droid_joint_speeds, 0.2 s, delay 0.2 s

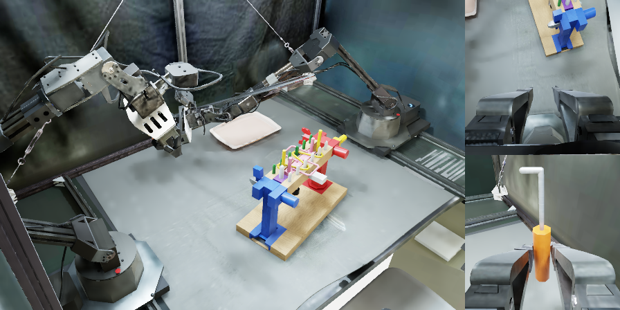R joints -27 45 -13 15 -23 -15, 343 166 103, 52 83 -20, 85 -53 4, 15. L joints -6 -50 28 0 85 -1, -13 295 304, -4 -46 -89, -100 10 -1, 23. Camera -573 586 755, 63 -49 -60, -62 -79 0

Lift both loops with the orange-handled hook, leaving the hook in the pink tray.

[0.14, -0.15, -0.05, -0.16, 0.50, -0.40, 1.00, 0.00, 0.00, 0.00, 0.00, 0.00, 0.00, 0.63]
